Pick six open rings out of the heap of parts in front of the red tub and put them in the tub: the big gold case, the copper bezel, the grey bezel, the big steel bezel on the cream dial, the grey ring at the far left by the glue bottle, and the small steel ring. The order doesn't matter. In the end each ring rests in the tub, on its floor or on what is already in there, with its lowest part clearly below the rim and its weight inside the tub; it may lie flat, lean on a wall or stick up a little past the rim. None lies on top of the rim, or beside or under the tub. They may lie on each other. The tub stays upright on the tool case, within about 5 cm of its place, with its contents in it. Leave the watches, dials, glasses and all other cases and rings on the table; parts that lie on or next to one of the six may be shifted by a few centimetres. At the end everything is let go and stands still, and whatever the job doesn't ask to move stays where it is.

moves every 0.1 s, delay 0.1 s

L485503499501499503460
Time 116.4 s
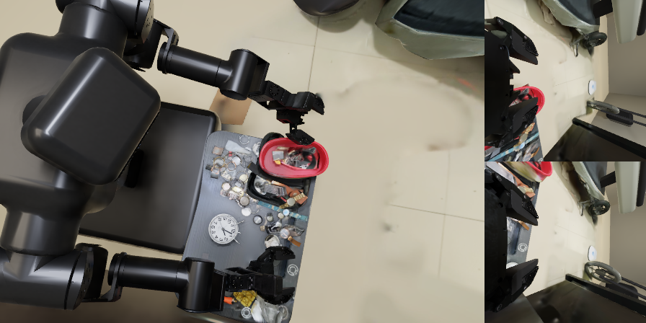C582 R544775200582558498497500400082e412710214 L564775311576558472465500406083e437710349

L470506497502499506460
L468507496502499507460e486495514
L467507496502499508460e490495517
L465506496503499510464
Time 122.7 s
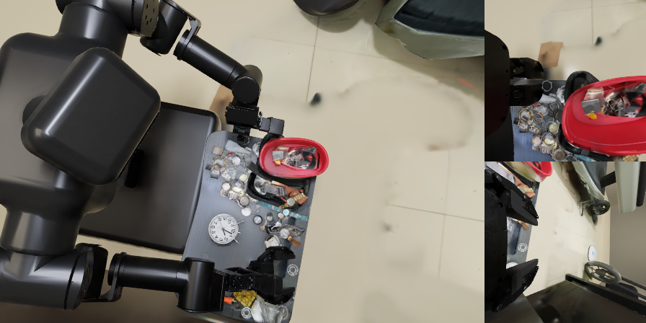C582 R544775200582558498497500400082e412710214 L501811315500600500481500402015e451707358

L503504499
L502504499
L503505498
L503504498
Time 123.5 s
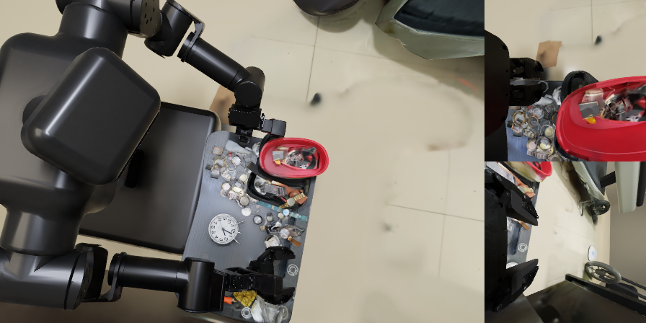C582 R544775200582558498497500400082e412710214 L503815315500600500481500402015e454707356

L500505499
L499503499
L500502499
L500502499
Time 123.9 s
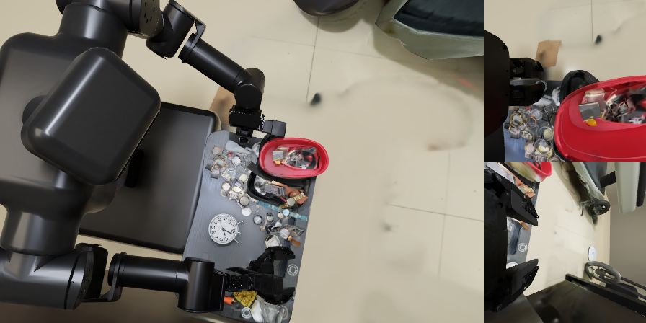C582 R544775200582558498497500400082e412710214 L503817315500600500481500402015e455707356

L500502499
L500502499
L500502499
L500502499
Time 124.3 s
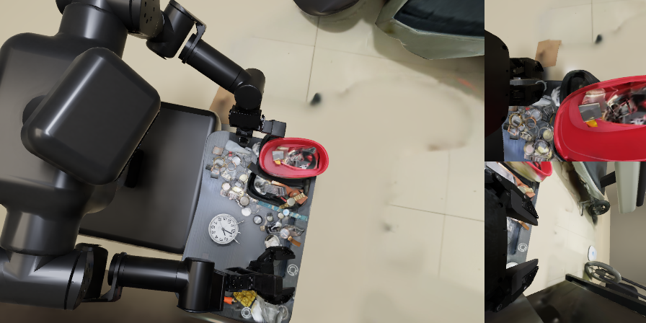C582 R544775200582558498497500400082e412710214 L503818315500600500481500402015e455707356

L500502499
L499503499
L500500500
L500500500
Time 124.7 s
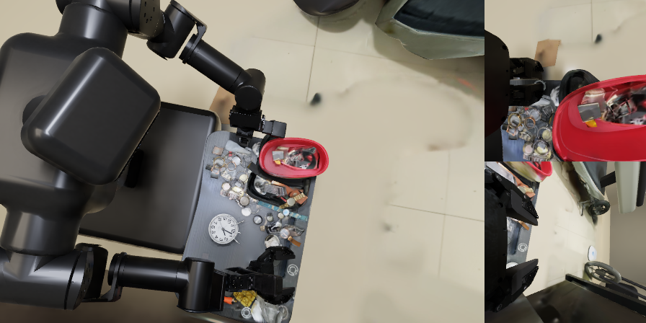C582 R544775200582558498497500400082e412710214 L504818315500600500481500402015e455707355

L500499500
L499498500
hold
hold
L498500501
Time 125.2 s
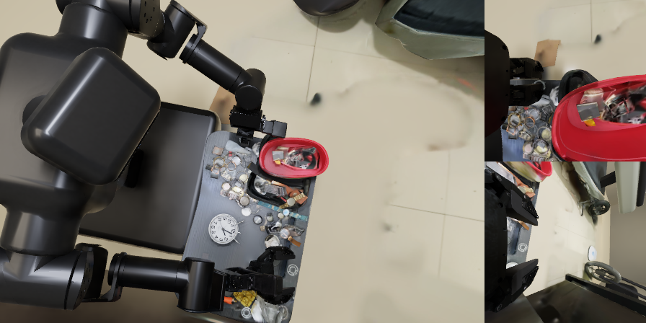C582 R544775200582558498497500400082e412710214 L504817315500600500481500402015e455707355

L498500501
hold
hold
L498500500500500500485
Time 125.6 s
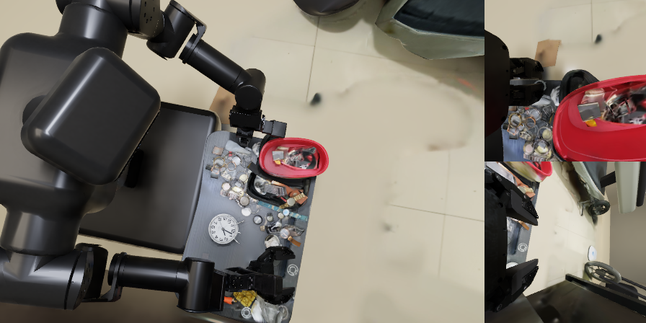C582 R544775200582558498497500400082e412710214 L503817315500600500481500402015e455707355

L497500500500500500485
L498500501500500500491
hold
hold
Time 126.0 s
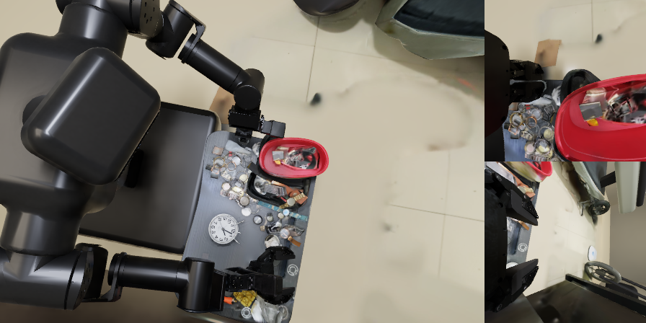C582 R544775200582558498497500400082e412710214 L503817315500600500481500402004e454707356

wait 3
L500499500
L500498500
L500493500
L500489500
L500482500
L500476500
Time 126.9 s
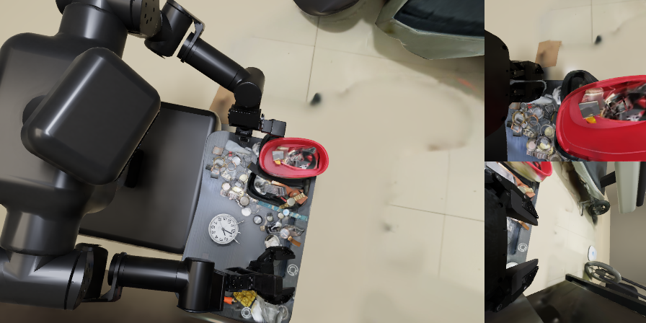C582 R544775200582558498497500400082e412710214 L503814315500600500481500402004e453707357

L500484500
L500495500
hold
hold
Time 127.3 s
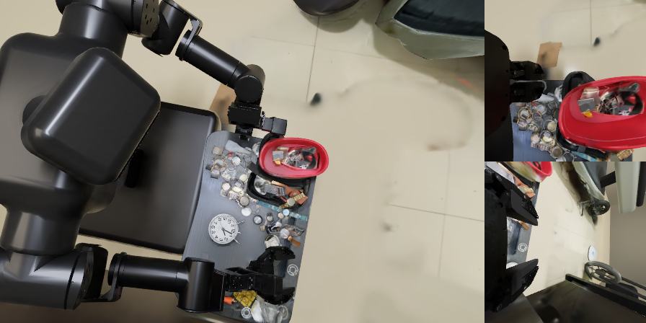C582 R544775200582558498497500400082e412710214 L503809315500600500482500402004e452707358

hold
L500481500
L500462500
L512452493498500497497
L520452489498500496497
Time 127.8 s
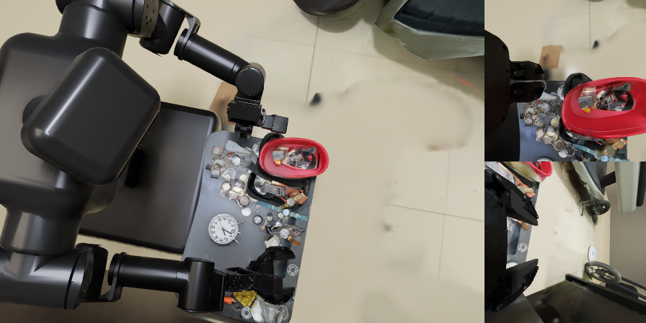C582 R544775200582558498497500400082e412710214 L503799315500600501481501402004e450707358

L530470486498499495497e519497504
L536488483498499495497e529494505
L537496486500501495497
L524497488
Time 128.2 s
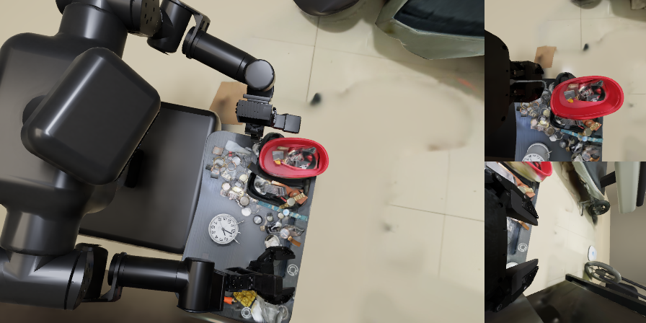C582 R544775200582558498497500400082e412710214 L514789311506600499482500402004e456707358

L525498487499500497497
L530500486499500497497
L537498482498500495497e528494492
L527497488499500496497e521494497
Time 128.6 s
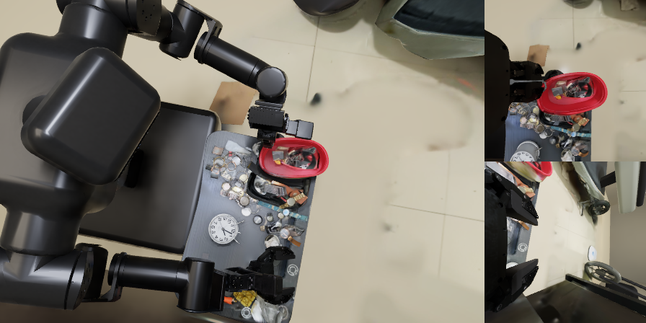C582 R544775200582558498497500400082e412710214 L525789306510599498481500402004e463706354

L525499490500500497497
L530501487500500497497
L537499483499500496497
L526498487499500497497
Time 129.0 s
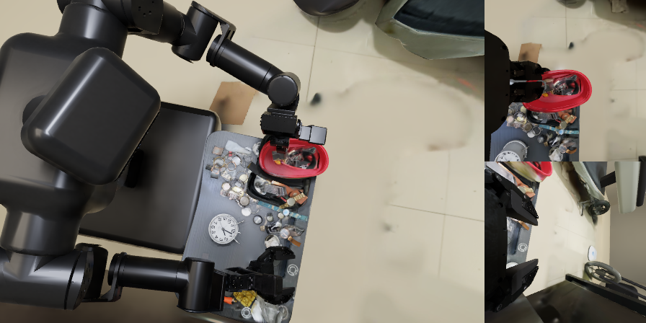C582 R544775200582558498497500400082e412710214 L536789301515599497481500402004e472704351

L524506489499500497497
L526514489499500497497
L527514489
L522510491500500498497
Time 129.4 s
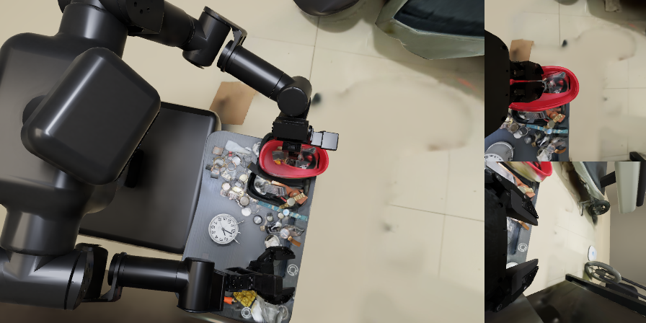C582 R544775200582558498497500400082e412710214 L546793297518598496482499402004e479701347

L515511493
L509513496
L506513497
L505510498e509494497
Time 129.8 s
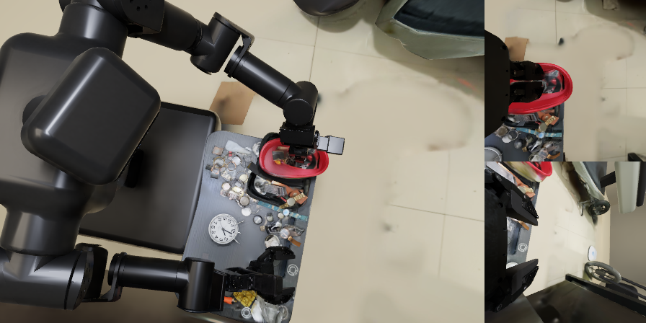C582 R544775200582558498497500400082e412710214 L551798295520598496482500402004e484699342

L505507498e508495499
L505506500
L504506499
L504506497
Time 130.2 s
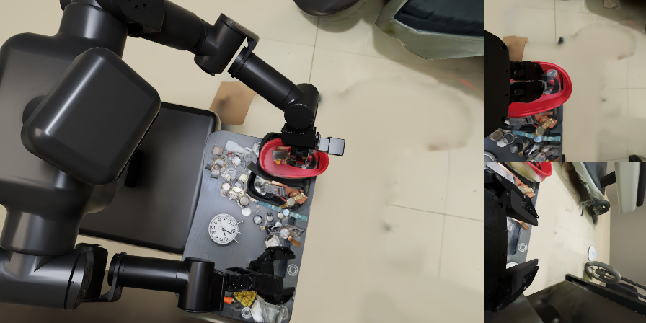C582 R544775200582558498497500400082e412710214 L552802295520598496482500402004e487698341

L504506497
L504503498
L502500499
L502499499
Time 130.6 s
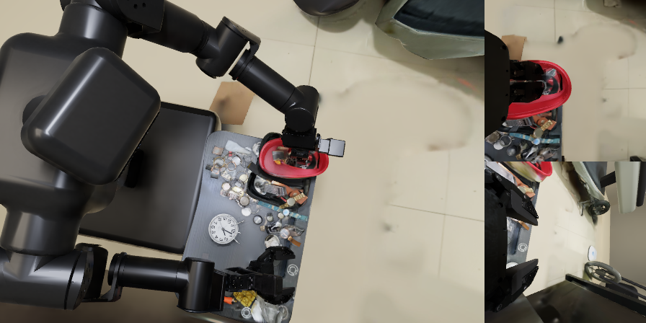C582 R544775200582558498497500400082e412710214 L553804295519598496482500402004e488697339

L502499499
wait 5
L500499499500500499514
L500499499500500499510
L491482500500500500508
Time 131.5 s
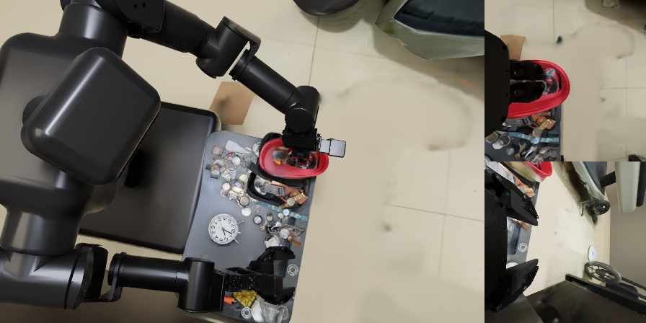C582 R544775200582558498497500400082e412710214 L554803294521598496481500402008e487697340

L483465501
L475469494499499502500
L468482490499498503500
L463489488500498504500
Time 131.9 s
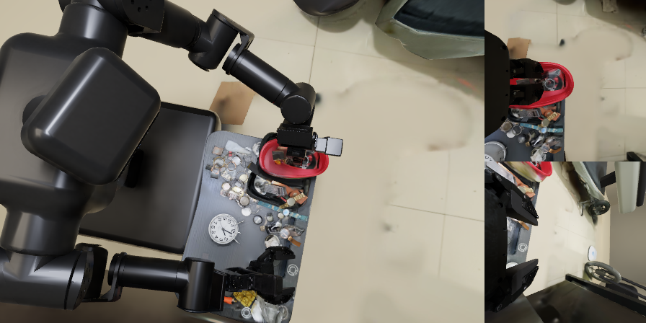C582 R544775200582558498497500400082e412710214 L547793294519598497483500401012e482700345

L474493491
L474497490499498502500e487506505
L469499490500497503500e484506505
L461501487501497504500
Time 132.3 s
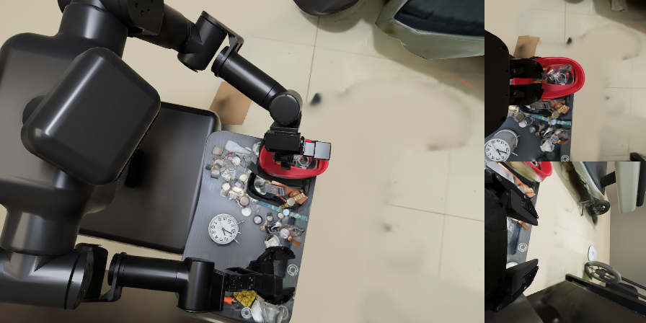C582 R544775200582558498497500400082e412710214 L536790290516599497486500401012e475704346

L472501490500498503500
L472500488499498503500
L470500490500497503500
L462500485500497505500e483506500
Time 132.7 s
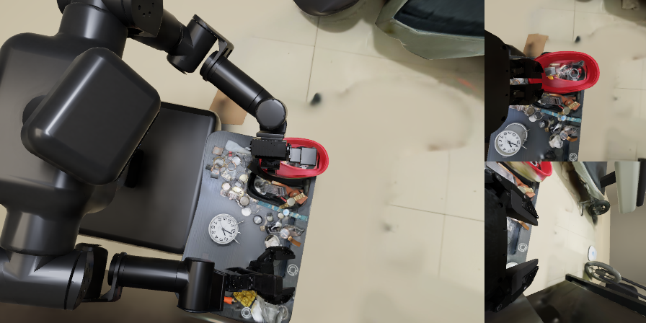C582 R544775200582558498497500400082e412710214 L525790286512599499490500401012e468706345

L472500490500498504500e491502503
L473501490500498503500
L469503490501497503500
L461504486500497504500
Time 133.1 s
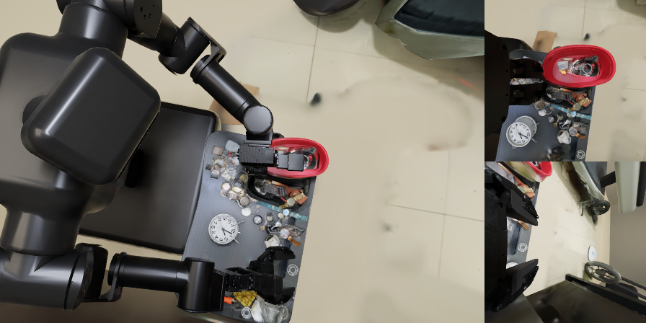C582 R544775200582558498497500400082e412710214 L513791281507600499494500400012e463708345

L471502490500498503500e491501504
L476511492e497500505
L478519494501499502500
L475521492501499503500
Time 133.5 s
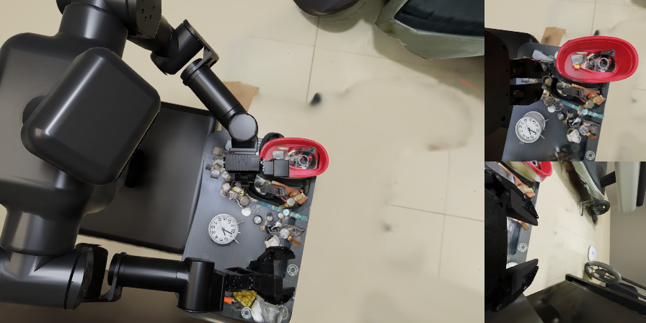C582 R544775200582558498497500400082e412710214 L503794277503600500497500400012e459709345

L479516493
L487515495
L493515498e506499502
L496514500500499501500e509498503
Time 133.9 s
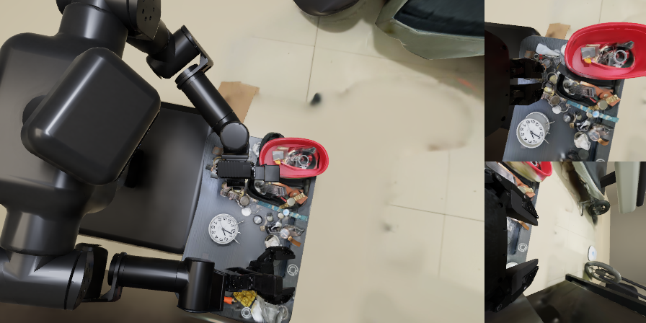C582 R544775200582558498497500400082e412710214 L496801274501600500498500400012e457710342

L499511500
L499508500
L498507499
L499506498
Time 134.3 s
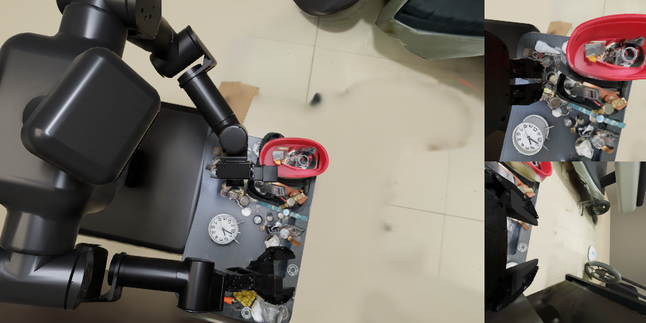C582 R544775200582558498497500400082e412710214 L495806275500600500499500400012e459709343

L499506498e507498501
L499506498e508498502
L499504500
hold
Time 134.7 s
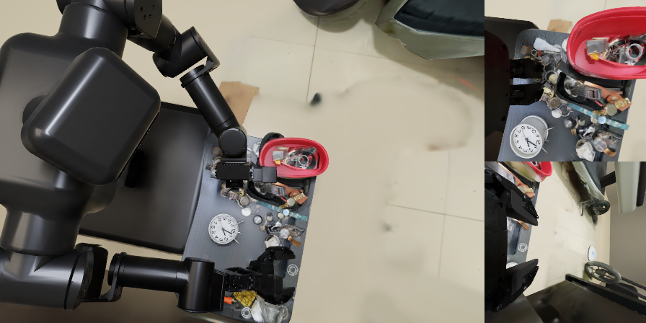C582 R544775200582558498497500400082e412710214 L495808274500600500499500400012e461709342

hold
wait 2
L502505500
L503509500
L504510501
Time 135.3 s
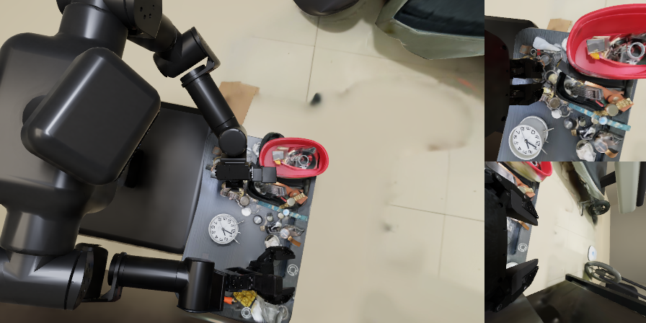C582 R544775200582558498497500400082e412710214 L495810274500600500499500400012e461709342

L503508499
L503507500
L502505500e508498500
L501505500e509498500
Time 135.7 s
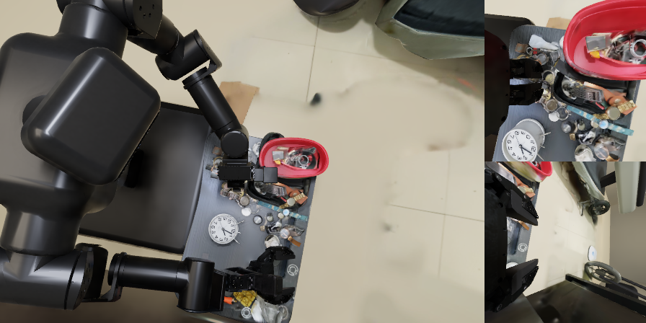C582 R544775200582558498497500400082e412710214 L496813274500600500499500400012e463709340

L501506500
L500506501
L500503500
hold
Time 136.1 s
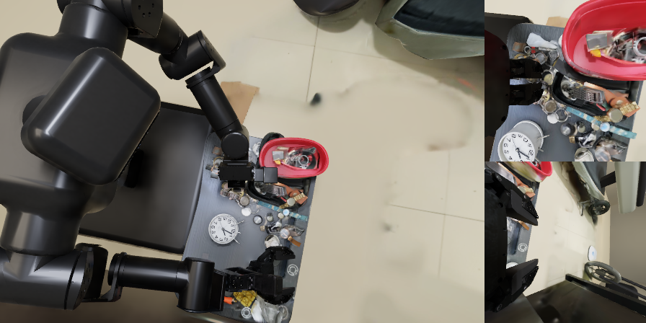C582 R544775200582558498497500400082e412710214 L496815274500600500499500400012e465708340

hold
hold
L500500499500500500487
L500500500500500500487
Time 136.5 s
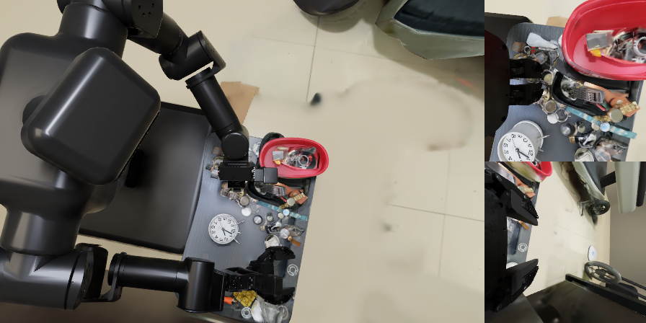C582 R544775200582558498497500400082e412710214 L496815274500600500499500400011e465708340

L500500500500500500492
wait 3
L500499500
L500498500
L500493500
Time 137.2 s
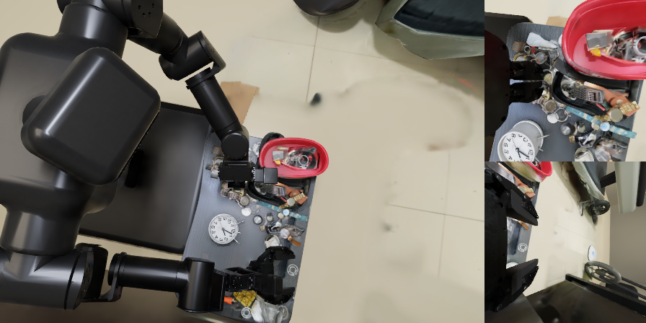C582 R544775200582558498497500400082e412710214 L496815274500600500498500400004e465708340

L500489501
L499482500
L498477501
L498484500e502498510
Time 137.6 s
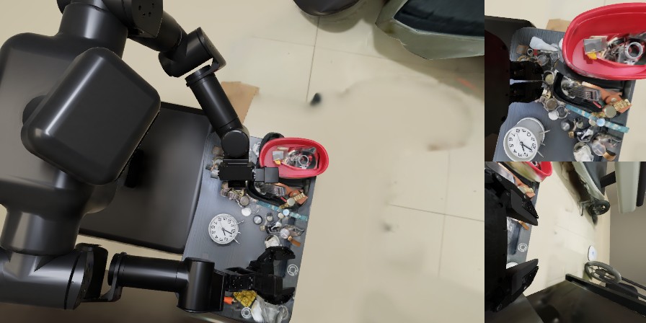C582 R544775200582558498497500400082e412710214 L497809274500600500499500400004e465708342

L498495500e503498505
hold
hold
hold
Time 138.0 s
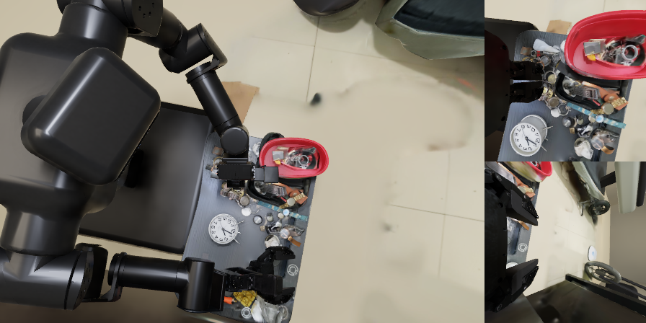C582 R544775200582558498497500400082e412710214 L496807274500600500499500400004e465708345

hold
L500480500
L500460500
L515455503499500498497
L528460510499500496497
L537477515499500495497
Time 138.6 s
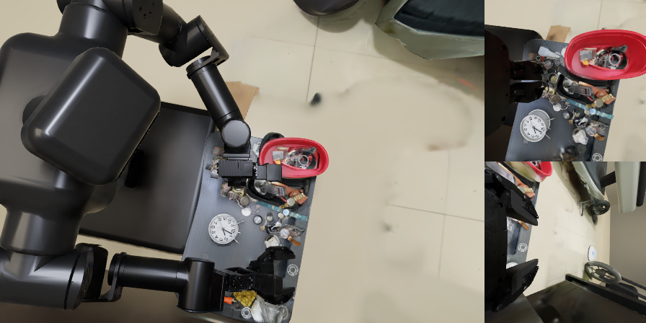C582 R544775200582558498497500400082e412710214 L499793275501600500498500400004e465707349

L538491513499500495497
L537498514500500496497
L527499511
L528499511500500497497
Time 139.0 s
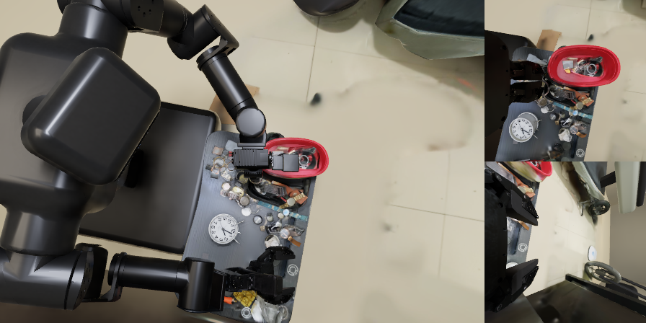C582 R544775200582558498497500400082e412710214 L513789281507600500499500400004e471704353

L530500511500500496497
L537499515500500495497
L527499511500500497497e515492505
L528499511501500497497
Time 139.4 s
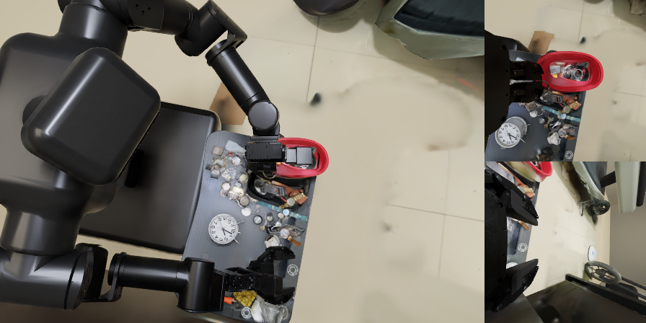C582 R544775200582558498497500400082e412710214 L524789285512599499498500400004e475701354

L531500511500500496497
L537500515500500496497
L526500512
L527504510500500497497
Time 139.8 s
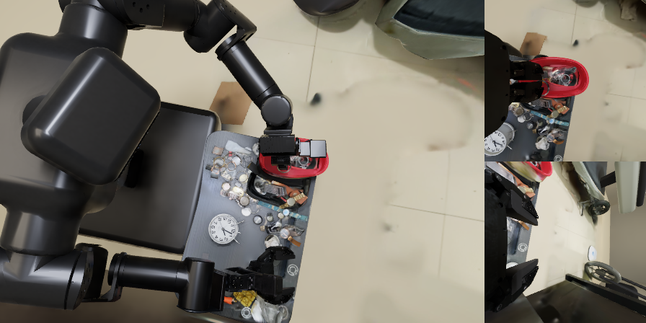C582 R544775200582558498497500400082e412710214 L536789290516599500499500400004e481698355

L529509509500500497497
L530510511
L524507507500500498497
L516510503
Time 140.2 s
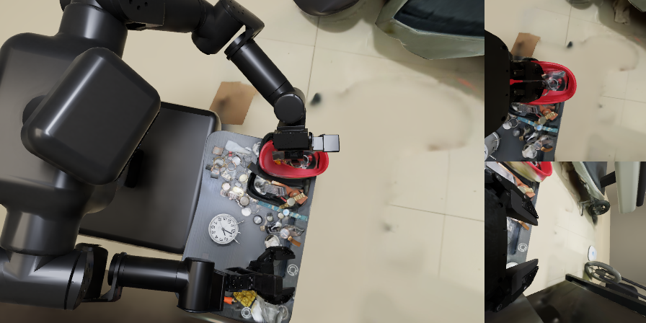C582 R544775200582558498497500400082e412710214 L547792294520598500499500400004e486696352

L509514502
L506513500
L505510500
L504508499
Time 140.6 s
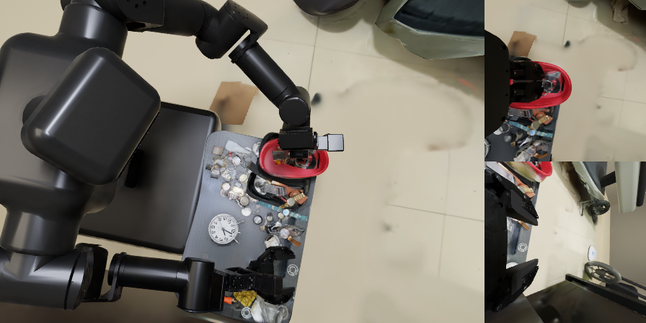C582 R544775200582558498497500400082e412710214 L551797295521598500499500400004e488695349

L504507499
L504507500
L504507500
L503507500
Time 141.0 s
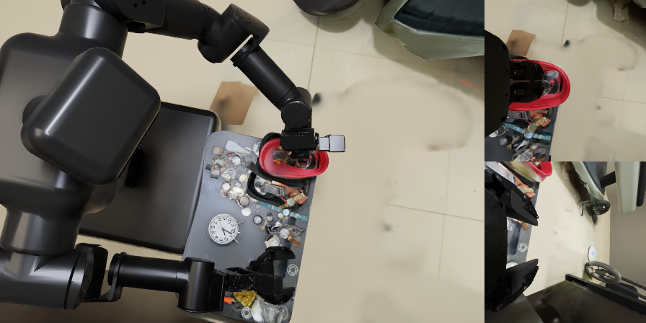C582 R544775200582558498497500400082e412710214 L552800295521598500499500400004e489695346

L502504499
hold
hold
hold
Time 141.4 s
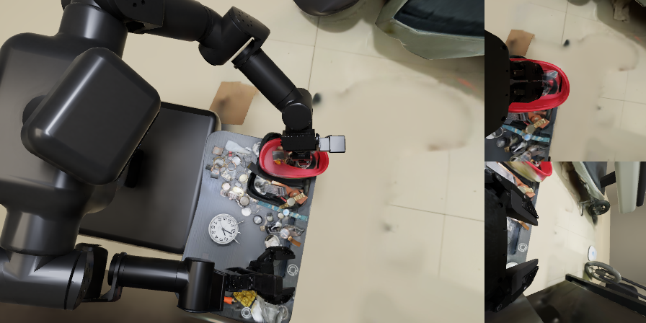C582 R544775200582558498497500400082e412710214 L553801295521598500499500400004e490695345

hold
L500500500500500500514
L500499500500500500510
L491484500500500500507
L482469500
L471475496499498502500
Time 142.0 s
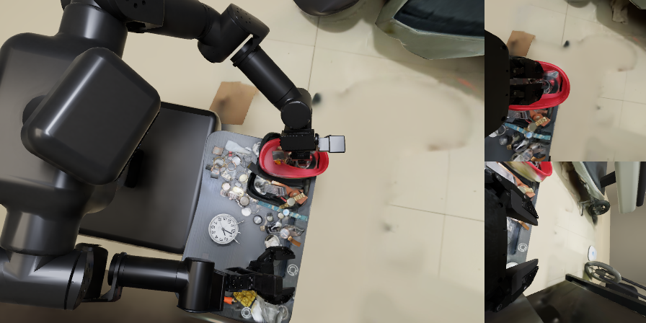C582 R544775200582558498497500400082e412710214 L551796295521598500499500400012e488695348

L464487494499497503500
L460493492499496504500
L475497496500498503500
L475500495500498503500
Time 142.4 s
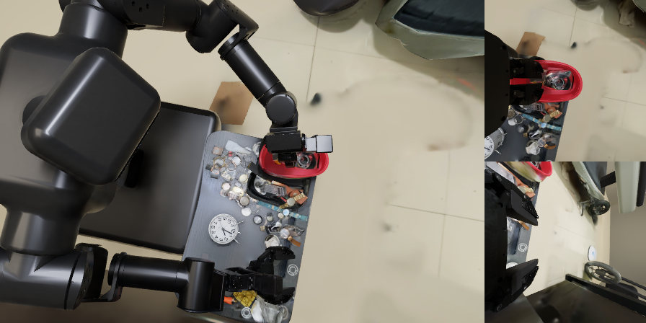C582 R544775200582558498497500400082e412710214 L539790292518598500503500400012e481698355

L470500495500496503500
L459501491499495505500
L473502495499497504500
L475501494499497503500
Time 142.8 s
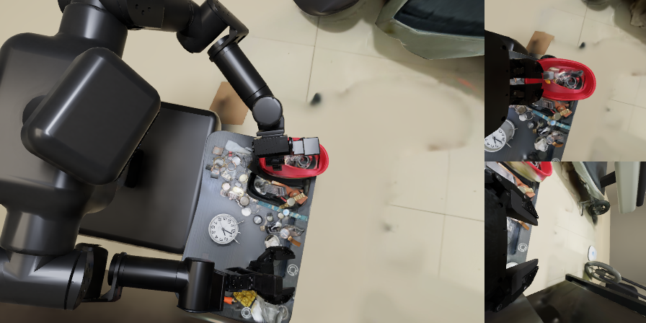C582 R544775200582558498497500400082e412710214 L528790289513599501508500400012e475701356

L470500493500495504500
L460501491499495505500
L473501494499497504500
L474504495500497503500
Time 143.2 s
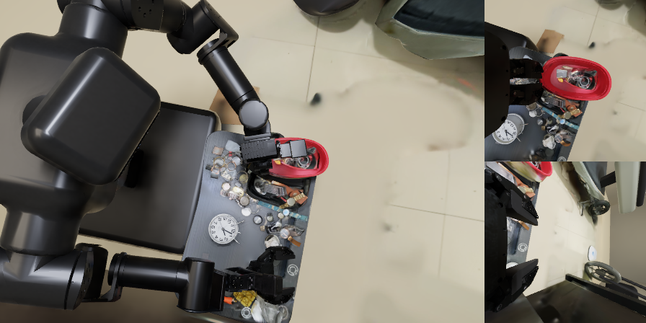C582 R544775200582558498497500400082e412710214 L517790286509600500514499401012e469704356

L470505494500496503500
L459507491499496505500
L473505495500498504500
L481515496500498503500
